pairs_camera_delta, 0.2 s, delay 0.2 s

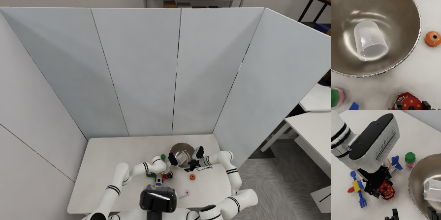R 160 398 1119, -56 43 71, 48 -53 70, 55. L 37 482 1203, 25 53 81, 43 69 -58, 39. Camera 1295, 1 -66 -75

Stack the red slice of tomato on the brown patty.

R: position x=+0 y=+0 z=+0 rotation rx=+0.0 ry=-0.1 rz=+0.0 grip=+1 | L: position x=-2 y=+7 z=+7 rotation rx=-0.5 ry=-0.8 rz=+0.0 grip=-13
